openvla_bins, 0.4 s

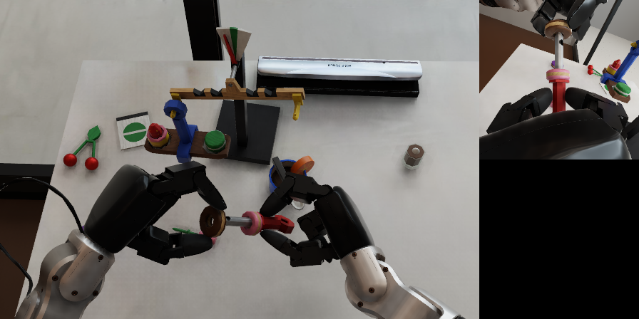R 33 77 661, -95 9 29, -3 -98 20, 14, tips -12 67 124, -12 90 121, -48 37 56. L -31 68 595, 92 31 24, 36 -91 -20, 32, tips 23 65 122, 27 106 128, 51 42 48. Camera 708, -4 -50 -87

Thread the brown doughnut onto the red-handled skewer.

128 128 128 128 128 128 0 128 128 128 128 128 128 128 128 128 135 129 134 128 128 128 72 128 128 128 128 128 128 128 128 128
